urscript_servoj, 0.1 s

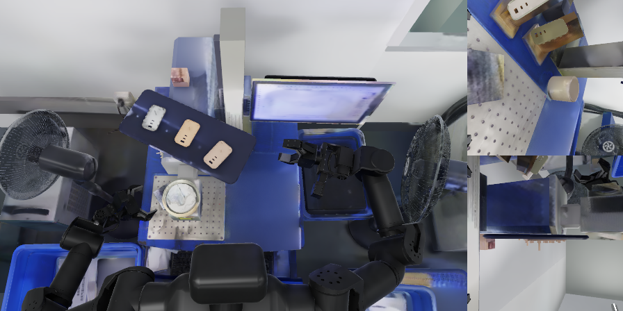R joints -36 -53 30 -82 27 -67 5, 446 -144 377, 21 98 0, 0 0 100, 106. L joints 28 57 1 -98 31 -6 -41, 350 311 98, 50 -71 -50, -82 -57 0, 106. Camera 61 -22 1340, 35 1 -94, 1 -100 -1
servoj([-0.6282, -0.9187, 0.5289, -1.4268, 0.4640, -1.1659, 0.0838]) # right
rq_move(1) # right
servoj([0.4903, 0.9957, 0.0196, -1.7118, 0.5436, -0.1000, -0.7217]) # left
rq_move(0) # left

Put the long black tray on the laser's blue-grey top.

halt
